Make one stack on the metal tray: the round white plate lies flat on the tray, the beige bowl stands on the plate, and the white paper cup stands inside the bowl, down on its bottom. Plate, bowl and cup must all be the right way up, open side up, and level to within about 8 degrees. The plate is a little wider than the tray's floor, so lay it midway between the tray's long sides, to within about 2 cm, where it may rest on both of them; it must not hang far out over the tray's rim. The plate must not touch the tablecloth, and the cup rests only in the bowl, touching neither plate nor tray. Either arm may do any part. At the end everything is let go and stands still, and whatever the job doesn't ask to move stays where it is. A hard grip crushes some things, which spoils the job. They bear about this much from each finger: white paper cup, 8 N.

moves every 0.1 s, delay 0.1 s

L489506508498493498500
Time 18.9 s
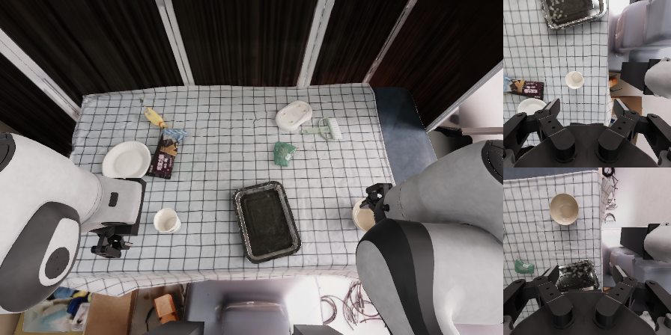C566 R560639275499600502497502400085e557556154 L434638278500600503500503400085e432557157

L479513516497485495500
L469519524495479493492
L465523529494476491492
L465525532493475491491
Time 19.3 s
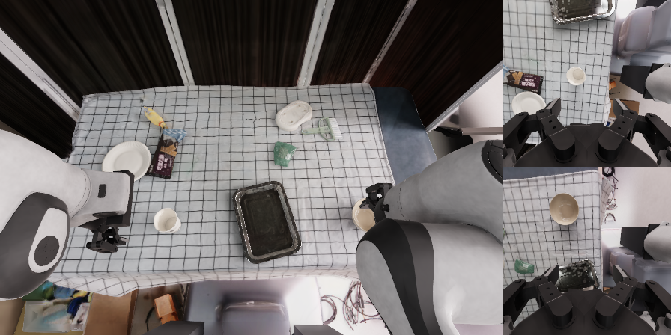C566 R560639275499600502497502400085e557556154 L428641281504600502512501401080e433554162

L466525533492474491500
L467525534492474491493
L467524534492474491500
L466524534493474491493
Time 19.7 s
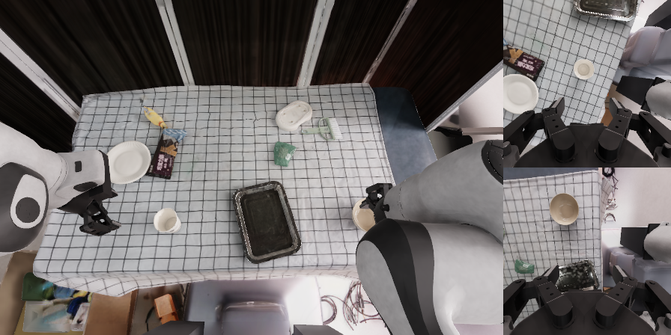C566 R560639275499600502497502400085e557556154 L418646287511599498534494406071e432550175

L466525535493474491500
L465525534493474491493
L465525534493474491500
L465525535493474491494
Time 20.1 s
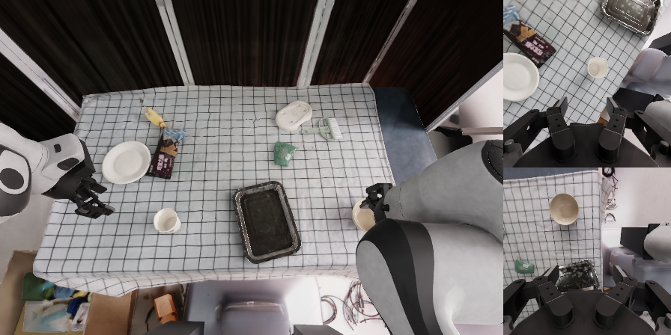C566 R560639275499600502497502400085e557556154 L407653296522597496558484420061e429548192

L464525535493474492500
L464525535493474492493
L464526535492475491500
L464526534492475491494
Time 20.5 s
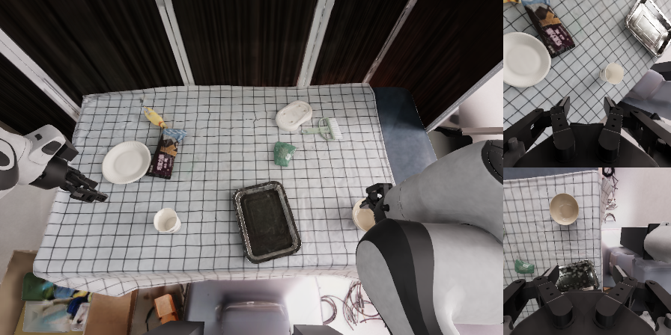C566 R560639275499600502497502400085e557556154 L396659304531595498574475438053e425549207

L464526533492475491500
L465525532492475490494
L465524532492475490495
L465523532492475489493
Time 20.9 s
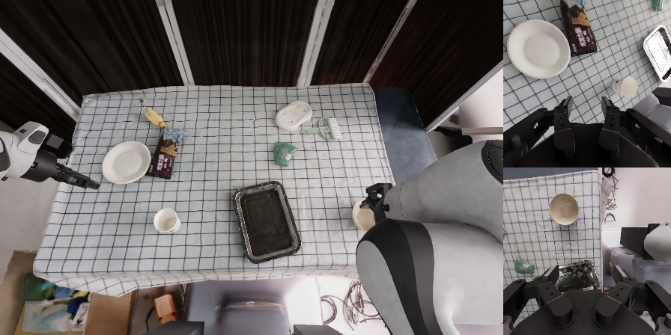C566 R560639275499600502497502400085e557556154 L386666313538592503585466460046e420553221

L465523532492475489500
L465524532492475489494
L465525532492475490500
L467528532492476490492
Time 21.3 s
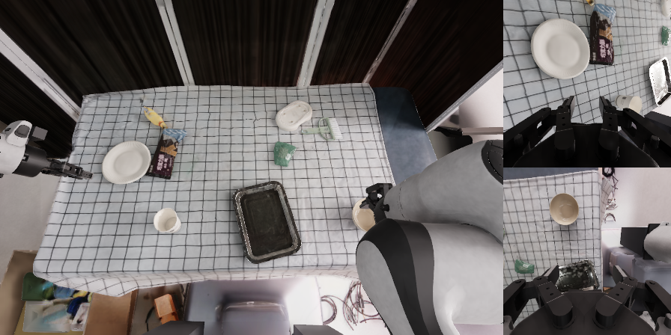C566 R560639275499600502497502400085e557556154 L376671320544589508589458482040e414559231

L468530532492476489500
L471534531493479490500
L473537530494482491500
L476538529494485492500
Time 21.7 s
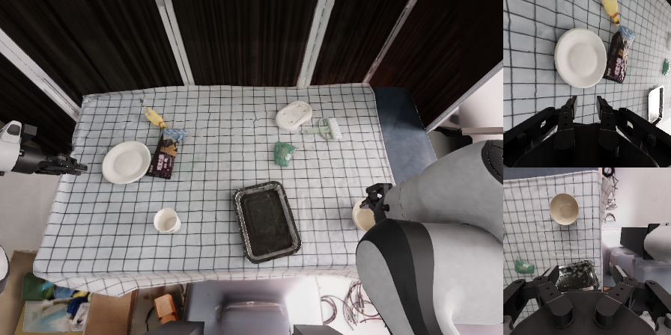C566 R560639275499600502497502400085e557556154 L366680328549586515586449508032e407568242

L483530523496489494500
L486527521496491494500
L490522519497492495500
L491519517498493495500
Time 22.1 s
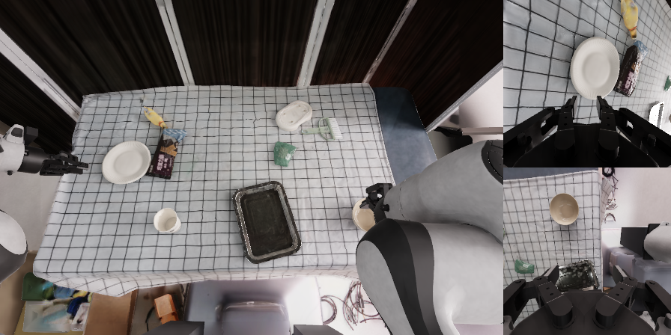C566 R560639275499600502497502400085e557556154 L360688333550585517583447519032e403576249

L493518515498493495500
L494516513499494495500
L495514511499495495500
L496512510499496496500
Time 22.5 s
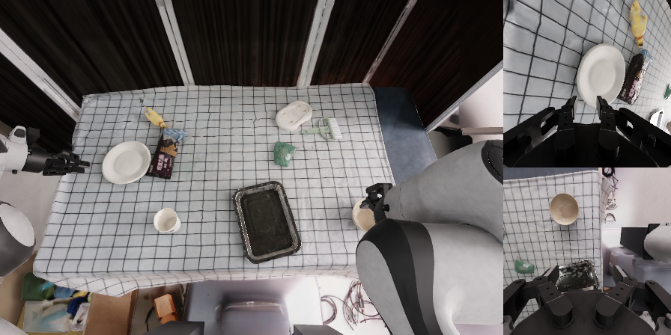C566 R560639275499600502497502400085e557556154 L358693336551584519580446525032e400581252

L496511510499496496500
L497510510499496496500
L498510510499496496500
L499508508499497496500
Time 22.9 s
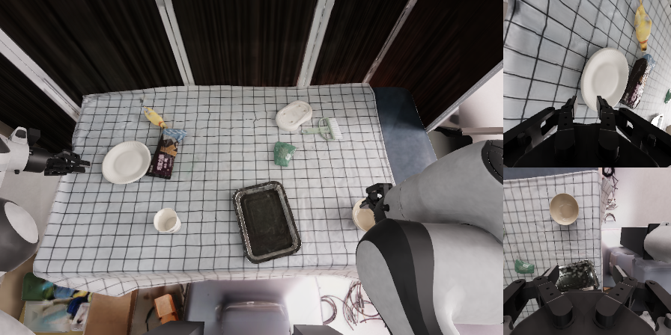C566 R560639275499600502497502400085e557556154 L356696338551584520579445527032e399584253

L500506507499497496500
L500504505500498496500
L501503505500498496500
L501503504500498497500
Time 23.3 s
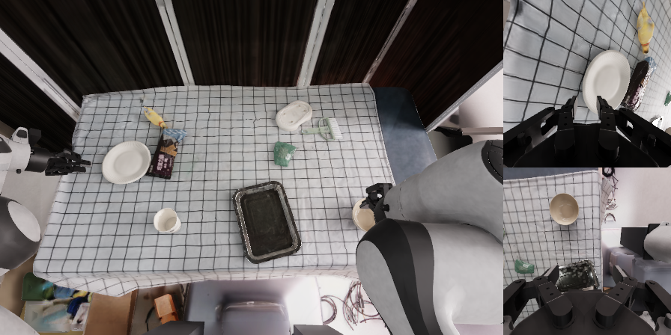C566 R560639275499600502497502400085e557556154 L356698339551583520578445529032e398585254

L502502504500499497500
L501503503
L501502502
hold
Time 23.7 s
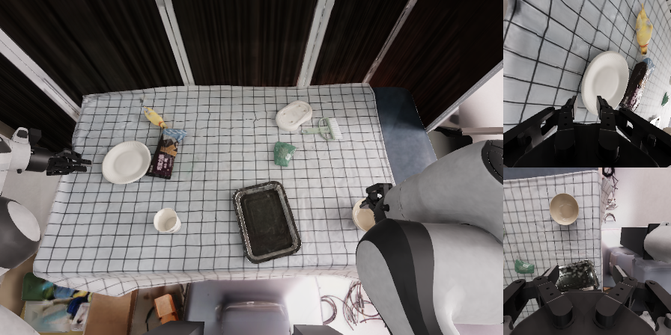C566 R560639275499600502497502400085e557556154 L356698340553582520577443530032e397586254

hold
hold
hold
hold
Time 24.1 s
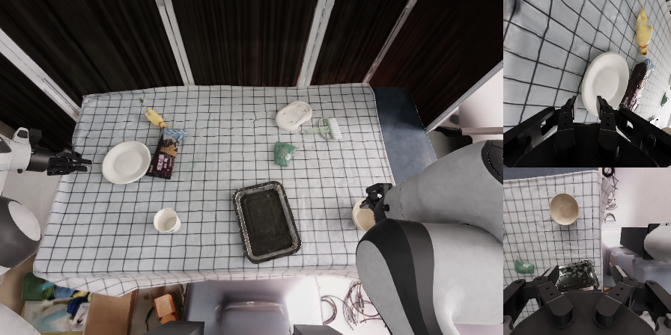C566 R560639275499600502497502400085e557556154 L356698340554582521576443530032e397587255

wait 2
L504510502
L507519504
L507522505
L508524506
L506522507
L505519507
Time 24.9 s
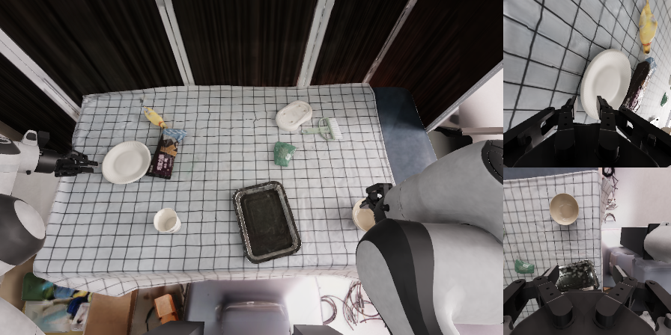C566 R560639275499600502497502400085e557556154 L359702340555581520575441530032e397589256

L504516507501500503500
L502512506501500503500
L501510506501500503500
L501510506501500503500
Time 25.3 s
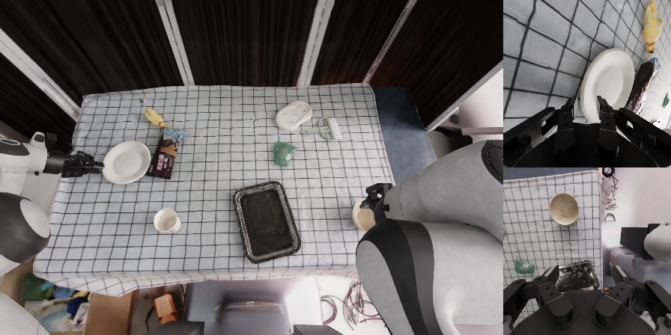C566 R560639275499600502497502400085e557556154 L362707342556581520575441531032e397591257

L502511506501500503500
L503512506501500503500
L502511505501500504500
L500509504501500504500
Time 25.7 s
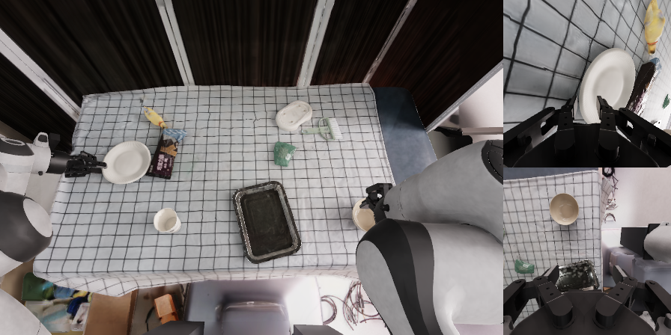C566 R560639275499600502497502400085e557556154 L363708342556580520574441531032e397592257

L499507503501500504500
L498505503501500503500
L498505503501500503500
L498505502501500503468
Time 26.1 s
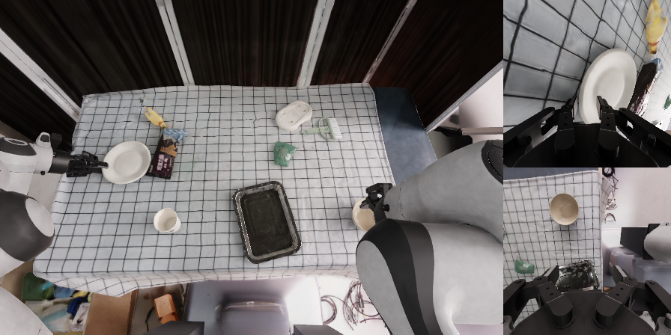C566 R560639275499600502497502400085e557556154 L363709343556581520575441531032e397592258

L499505501501500503468
L500504500501500502472
L501502497501501500480
L501500496500501500488
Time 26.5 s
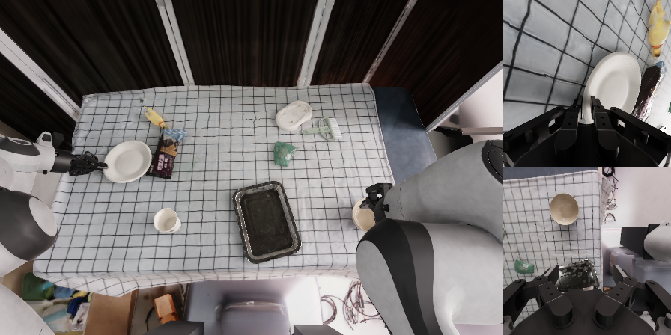C566 R560639275499600502497502400085e557556154 L363710344553582521576443531012e398592258

L500500496500501500488
L500500496499501500488
L500500496
L500500496
L500500496
L500500496
L500500496
L500500496
L500500496
L500500496
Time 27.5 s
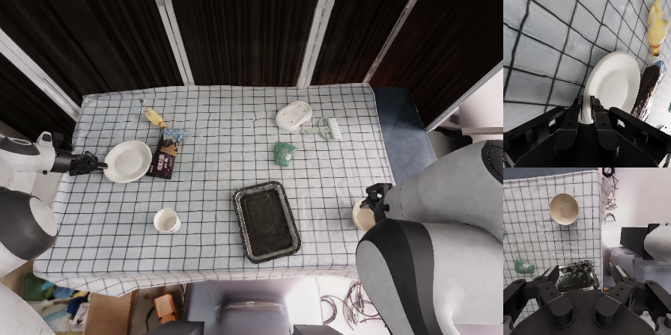C566 R560639275499600502497502400085e557556154 L363710344553582521576443530012e398592258

L501501496
L501501497
L501501498
hold
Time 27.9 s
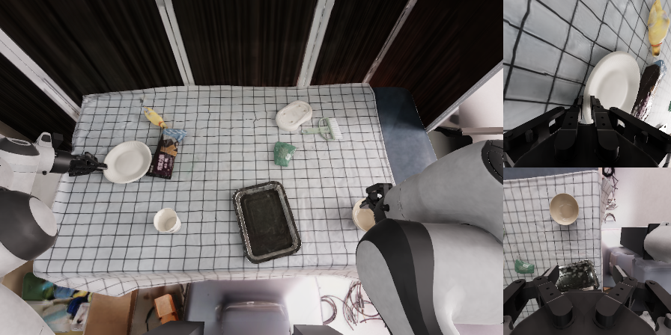C566 R560639275499600502497502400085e557556154 L363710344553582521576443530012e398592258

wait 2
R507510508499500500492 L503486500
R514521516497499500492 L505471501
R521530524496499500495 L507457502
R521528522496499500500 L507459505
R525530525496498499492 L507453507501497499490
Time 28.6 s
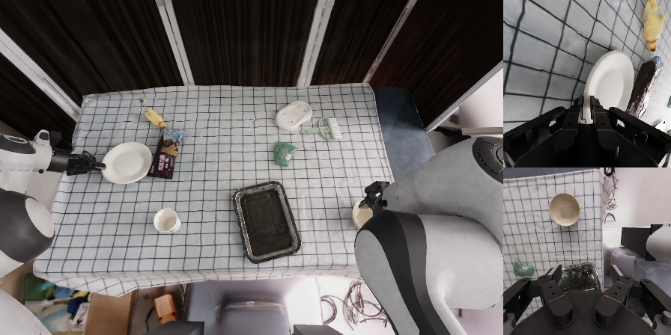C566 R562643277498600500496500400077e557554160 L364705343553582519577443528010e399589257

R526530527496498499492 L508450507501497499491
R528532530495497499495 L508446508501496499491
R524526524496498499500 L506454508501496499492
R525528526496497499492 L506452508501496499493
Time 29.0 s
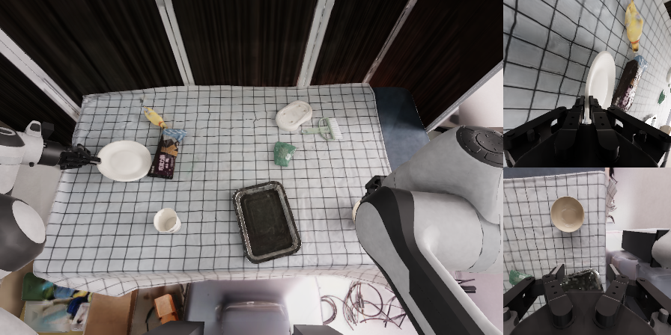C566 R567652284498600496497496400069e558550173 L366694343554582519578443528007e402583254

R526530527496497499492 L506450508500497499494
R528533529496497499492 L507446509500497499494
R524527524496498499500 L506453509501497499495
R525529525496498499492 L511453509501497499495
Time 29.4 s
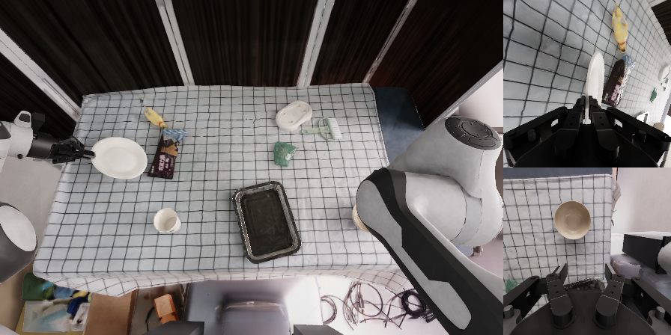C566 R572658289499600493498493400060e559548185 L367684343553583518578444528005e404578251

R526530527496497499492 L516453507501498499495
R528533530496497499492 L521451506501499499495
R524527524497497499500 L518458506
R525530525496497499492 L525468502501503498495
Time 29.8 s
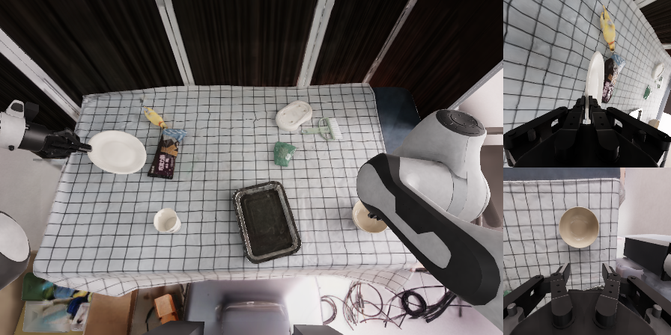C566 R579668297499599488499488401052e561548200 L371673344553583517578444527005e407573247

R526531527496497499492 L533477498501508498495
R528534530496497499495 L540483495501511498495
R524528525497497500500 L534485499502510499495
R524530526496498500492 L537486499503511498495
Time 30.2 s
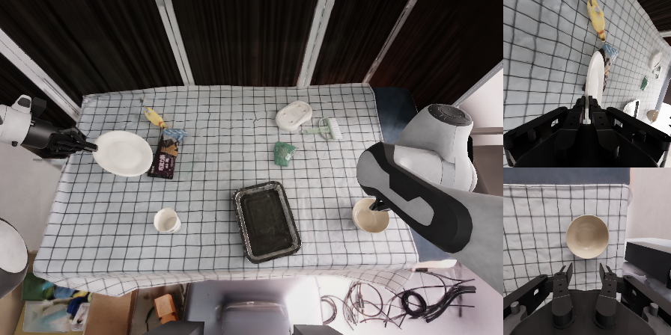C566 R584675303500599484500484401044e562551213 L379669341555583511580444521005e410569245

R524532527496498500492 L540487497504512498495
R526535530496498500495 L545488494504514498495
R521529525497498501500 L537487497504511498495
R515521518 L539487497504511498495
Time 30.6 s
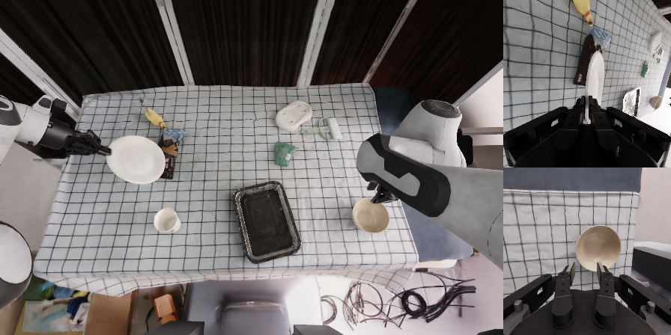C566 R590682308501598481501481402036e564555224 L389670339556583504582444512005e413568244

R508511511 L540487496504513499495
R504504506 L545488494504514499495
R502500504 L537487497504511498495
R501500502 L538487497504511498495
